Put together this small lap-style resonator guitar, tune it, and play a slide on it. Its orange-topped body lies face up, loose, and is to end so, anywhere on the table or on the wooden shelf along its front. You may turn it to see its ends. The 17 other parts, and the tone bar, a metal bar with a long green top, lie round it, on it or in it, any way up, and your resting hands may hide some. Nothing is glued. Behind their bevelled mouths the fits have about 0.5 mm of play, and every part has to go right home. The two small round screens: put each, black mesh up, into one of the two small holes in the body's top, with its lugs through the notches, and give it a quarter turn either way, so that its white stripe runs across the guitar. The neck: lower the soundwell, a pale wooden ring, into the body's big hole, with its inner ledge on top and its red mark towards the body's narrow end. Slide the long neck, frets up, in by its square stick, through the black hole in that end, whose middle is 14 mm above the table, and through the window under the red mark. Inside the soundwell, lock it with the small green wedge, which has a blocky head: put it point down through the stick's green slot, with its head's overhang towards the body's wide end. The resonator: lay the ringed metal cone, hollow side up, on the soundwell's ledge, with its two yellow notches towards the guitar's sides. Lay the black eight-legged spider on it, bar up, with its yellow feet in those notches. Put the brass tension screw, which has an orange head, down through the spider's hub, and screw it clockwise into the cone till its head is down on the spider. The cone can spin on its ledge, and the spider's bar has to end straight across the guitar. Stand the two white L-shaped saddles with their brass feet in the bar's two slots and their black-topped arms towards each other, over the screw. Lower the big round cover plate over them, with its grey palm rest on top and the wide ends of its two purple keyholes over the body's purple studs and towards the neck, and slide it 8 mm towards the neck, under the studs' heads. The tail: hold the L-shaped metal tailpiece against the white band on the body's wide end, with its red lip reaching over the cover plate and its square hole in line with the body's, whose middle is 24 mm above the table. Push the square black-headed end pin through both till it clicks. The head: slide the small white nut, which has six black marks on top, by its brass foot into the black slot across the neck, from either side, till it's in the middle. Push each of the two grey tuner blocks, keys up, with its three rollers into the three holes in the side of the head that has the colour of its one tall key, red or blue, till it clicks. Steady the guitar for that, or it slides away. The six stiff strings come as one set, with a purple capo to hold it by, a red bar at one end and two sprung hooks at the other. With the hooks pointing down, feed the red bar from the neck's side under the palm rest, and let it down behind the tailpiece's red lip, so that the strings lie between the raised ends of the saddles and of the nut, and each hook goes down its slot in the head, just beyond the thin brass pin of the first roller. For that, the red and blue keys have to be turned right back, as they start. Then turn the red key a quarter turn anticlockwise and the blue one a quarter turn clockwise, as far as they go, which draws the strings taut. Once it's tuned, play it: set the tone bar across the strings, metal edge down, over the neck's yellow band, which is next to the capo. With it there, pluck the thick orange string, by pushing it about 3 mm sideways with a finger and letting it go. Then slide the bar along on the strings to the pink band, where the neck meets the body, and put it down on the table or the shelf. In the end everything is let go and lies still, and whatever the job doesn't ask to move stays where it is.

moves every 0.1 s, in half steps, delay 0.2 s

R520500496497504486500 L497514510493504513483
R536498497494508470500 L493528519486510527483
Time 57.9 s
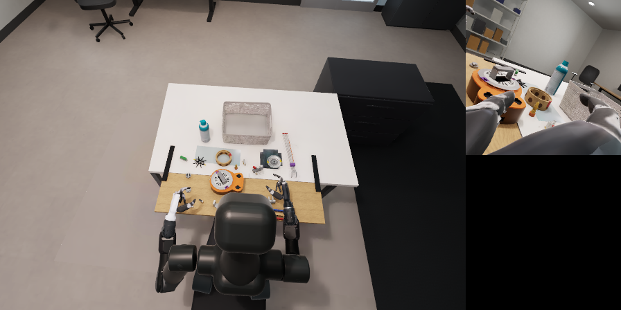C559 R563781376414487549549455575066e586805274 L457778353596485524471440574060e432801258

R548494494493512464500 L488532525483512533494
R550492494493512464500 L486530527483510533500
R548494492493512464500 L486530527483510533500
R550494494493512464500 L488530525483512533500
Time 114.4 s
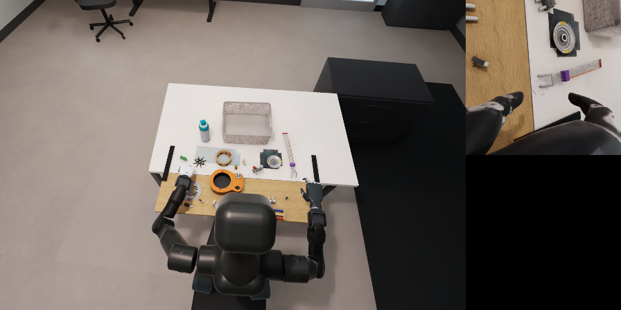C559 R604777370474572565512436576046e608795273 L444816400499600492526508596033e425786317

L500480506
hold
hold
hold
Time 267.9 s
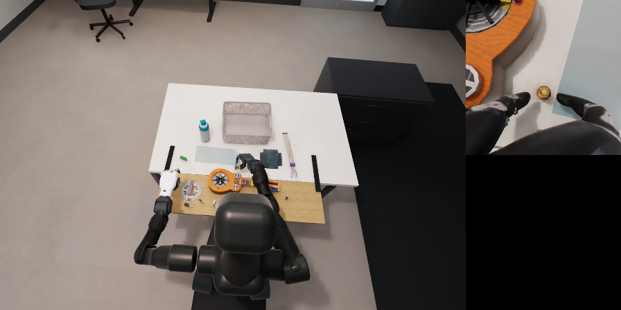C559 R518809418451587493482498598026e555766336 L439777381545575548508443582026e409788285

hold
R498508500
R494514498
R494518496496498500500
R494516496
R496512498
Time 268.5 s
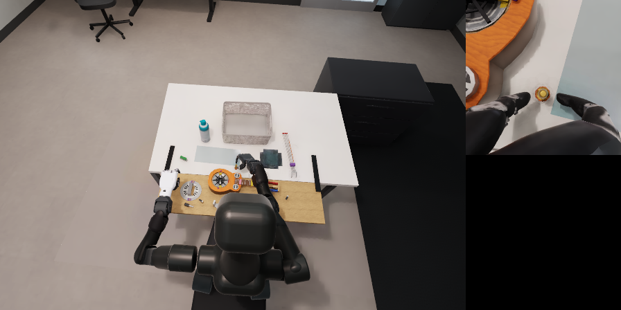C559 R517811418452587493481498598026e554766336 L439777380545575548508443582027e409788285

R496508500
R496508498
R496506498
R496504498
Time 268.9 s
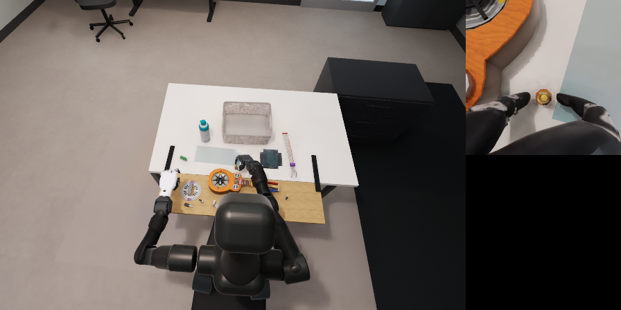C559 R517813417452587492481499598026e554765337 L439777380545575548508443582027e409788285

hold
hold
hold
hold
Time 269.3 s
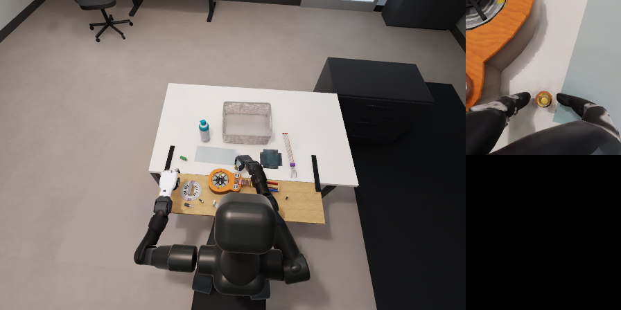C559 R516814417452587492481499598026e553765337 L439777381545575548508443582027e409788285

R500500500500500500477
R500500500500500500477
R500500500500500500493
R500500500500500500493
R500500500500500500493
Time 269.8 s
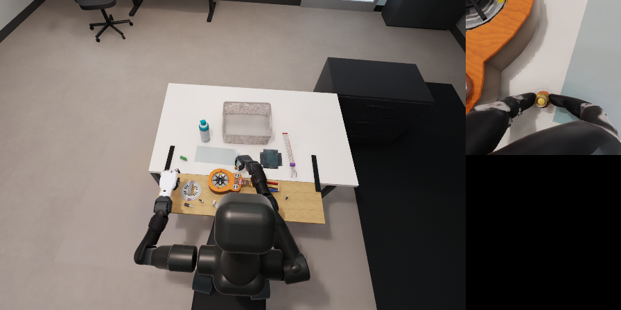C559 R516814417452587492481499598012e553765337 L439777381545575548508443582027e409788285

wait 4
R502490500
R506478500500502500493
R506472502
R504472502
R504484502
R506496502
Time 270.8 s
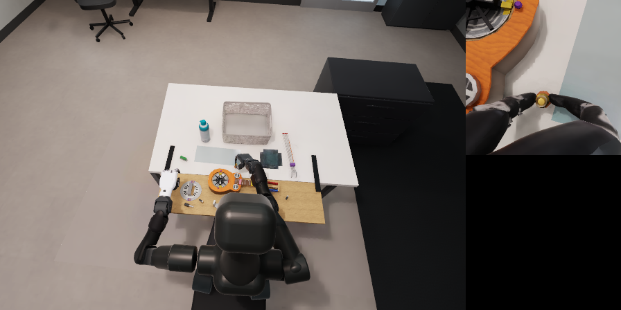C559 R516808417452587492480498598012e553765337 L439777381545575548508443582027e409788285

R506502500
R506502500
R504502500
R504502500
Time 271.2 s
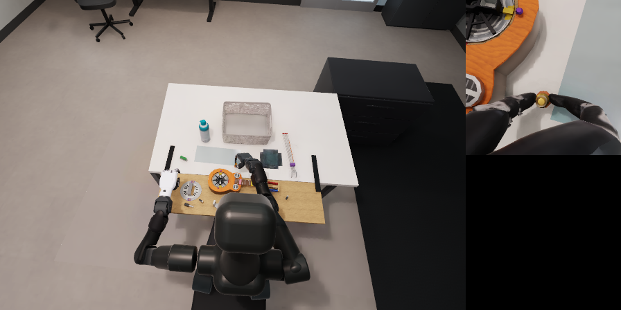C559 R516807417451587492480498598012e553766336 L439777381545575548508443582027e409788285

R504502500
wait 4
R521486490508494495493 L524502502490508495512
R541470483517488491493 L546504502481516487512
R560466477525486488493 L559498505481520485507e526514546
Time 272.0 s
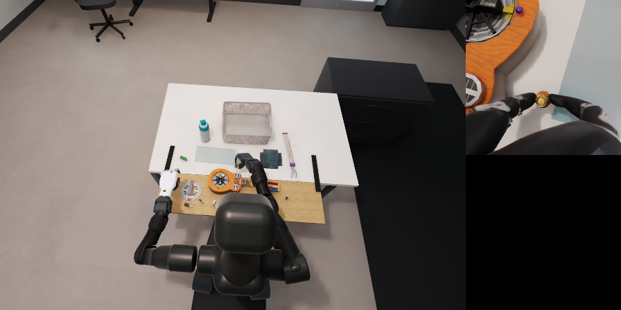C559 R516806416452587492479497598012e556768335 L440778380547576545509446584032e410788286

R568470473527486486493 L557494506481520485500e536520549
R551486480519490490493 L543492507489514487500
R544488478519490490493 L543492509489516489500
R544478472527484486493 L557498506483522485500e536512547
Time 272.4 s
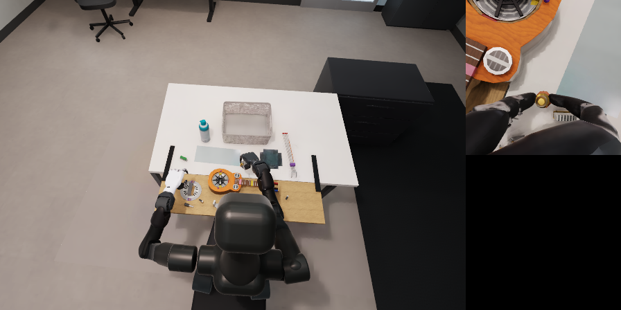C559 R526798412459591504470482594012e564777329 L451778380559576528515456589036e414790293

R544474470531482485493e576530468 L565498505481526485500e547514556
R542480471531482485493e584522469 L569496507481526483500
R542488473531482482493 L567494509481526485500
R538490473531484482493 L567496509481526487500
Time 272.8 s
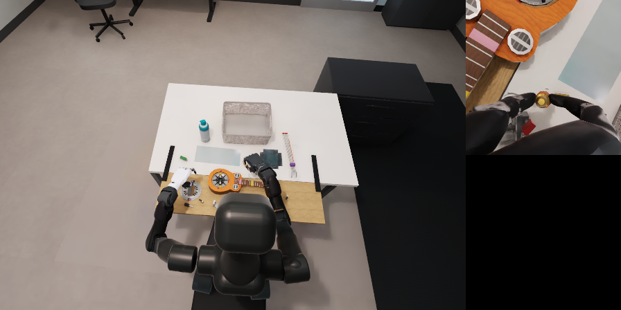C559 R532792407465592518456467584012e574783324 L462779380569572506526467591036e419791302

R526490470531482484493 L569498507483528487500e535494555
R520492470531480484493e578498472 L571500506481530487500e534492553
R520496470529482484493e584488475 L575498506481530487500
R526496472529484482493 L573498506483530489500
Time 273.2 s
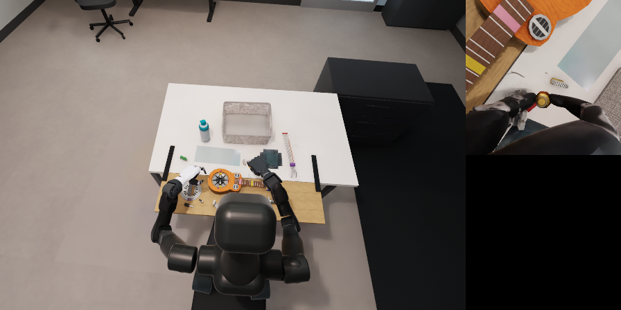C559 R535789401471589535442455568012e586785318 L474780381574565482542477588036e425789311

R522494474531484484493 L575498506483530491500
R516496473531482484493 L577500506481530491500e520470555
R512500469527480484493e567476481 L579500506483532491500e519464557
R512500471527482484493e569466484 L575504508486532495500
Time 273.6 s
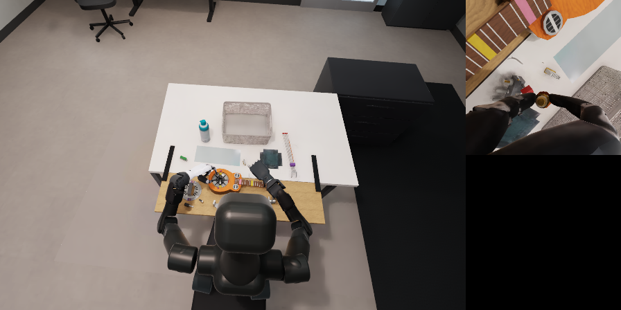C559 R538786396475582551430448549012e598784313 L489780381573554458558484580036e431787321

R517500487517490487493 L547500508490518499500
R515494487517490489493 L552496504490520497500
R509490483525486488493 L566500501488526495500e528464548
R505496484517488491493e534478493 L552500504490520497500e513464539
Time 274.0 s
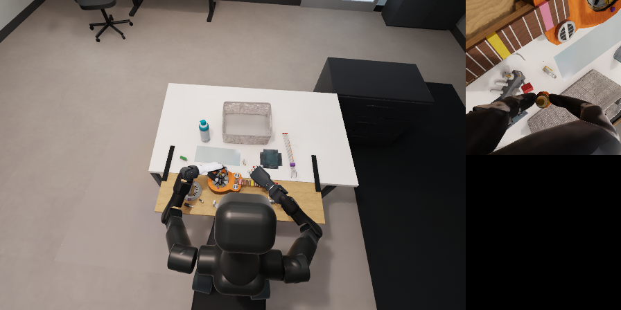C559 R539786392476576561421448534012e607780310 L500781382566548442570489570036e436781330

R509504481517488491493e536474493 L552502502492520501500
R510494479527484486493 L562504501490524499500
R511492487517490489493 L550502498494518498500
R509496485515490491493 L537504487498508498500e507490511
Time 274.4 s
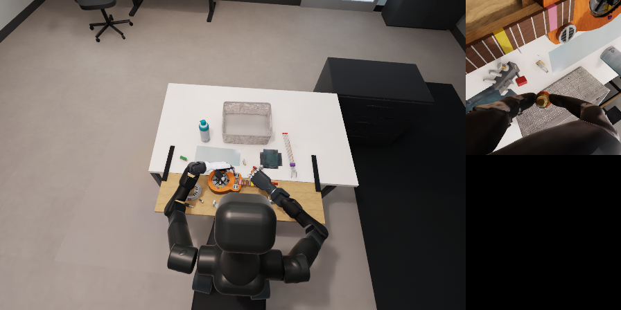C559 R539785388474566570415450516012e612778308 L511782382557542429580492559036e440777336

R506492479525486488493 L530512476e492500497
R508496475529484486493 L515516481
R508500475529482486493 L505508490
R506500475529482486493 L500502498
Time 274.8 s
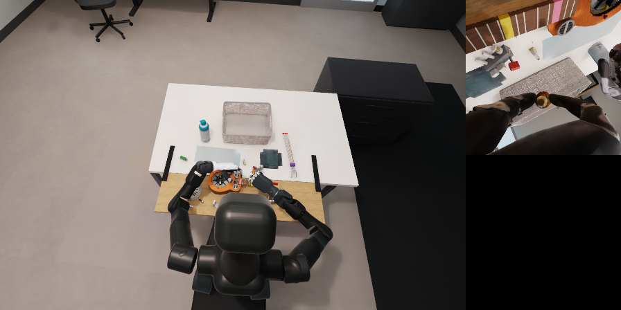C559 R540782384472556578410455499012e616776306 L517783379554541427582491556036e443776339

R504500478529484486493 L500500498
R500502478527484486493
R496504478527482486493e512488499 Le490490505
R490504479529482486493 Le488488505
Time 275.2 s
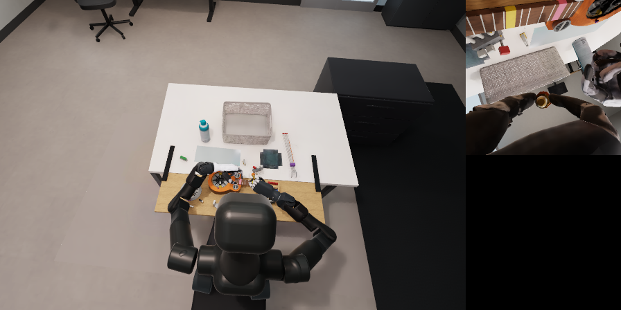C559 R539781379465540585408467478012e619774303 L518783379554541426582491556036e443776338

R486506481529482484493 L498504500
R476506482529482486493 L500498502
R469510482531482485493
R463516485527484488493
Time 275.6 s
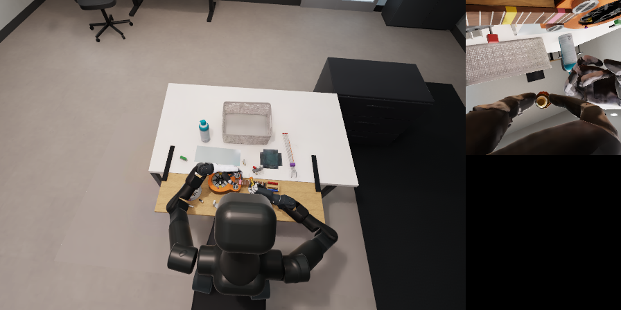C559 R537783374458526587409483461012e619774303 L517784379554540426582492556036e442775338

R461514487521486492493e468532505
R465512491516488495493e468534501
R478508496508494499493
R482512495506496498493
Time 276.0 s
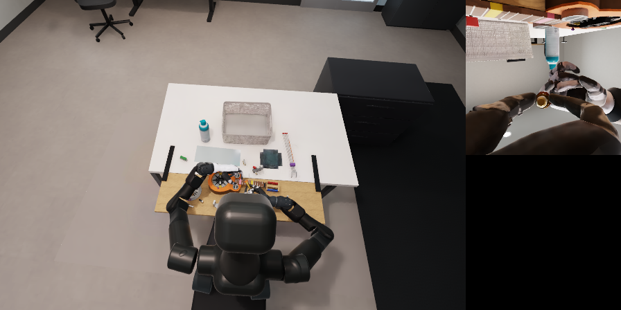C559 R530785371450514586413498450012e616777305 L517784379554540426582492556036e442775338

R484510497506496496493
R482508497506496498493
R484506497506496498493e480522496 Le492492505
R484506495506494498493e477524494 Le492490505
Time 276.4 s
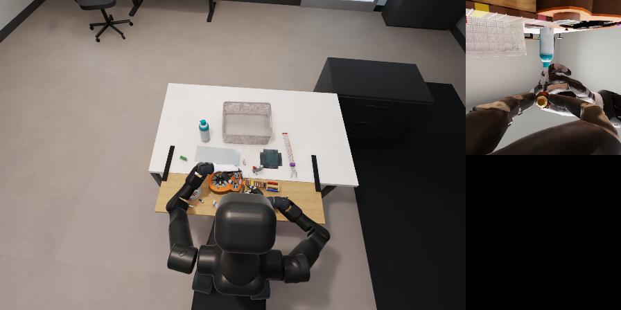C559 R527787371449512585414502448012e613780305 L517784379554540426582492556036e441775338

R486506499
R486510499502498500493
R492506499
R496502500
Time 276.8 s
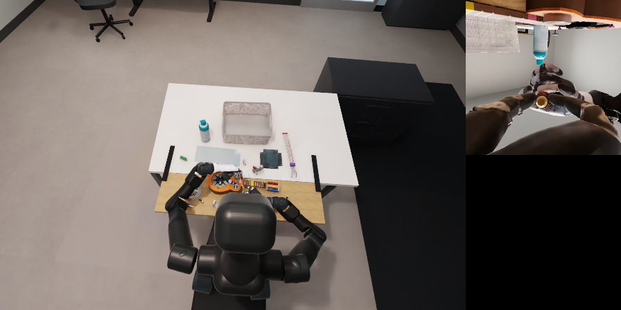C559 R524788370446509584416506446012e610782305 L517784379554540426582492556036e441774339

hold
hold
hold
L506498494
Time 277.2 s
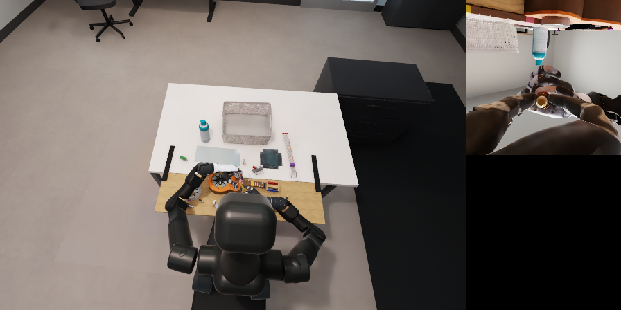C559 R524788370446509584416506446012e609783305 L517784379554540426582492556036e440774339

L509498489
L509498487498500500500
L507502487
L509506487
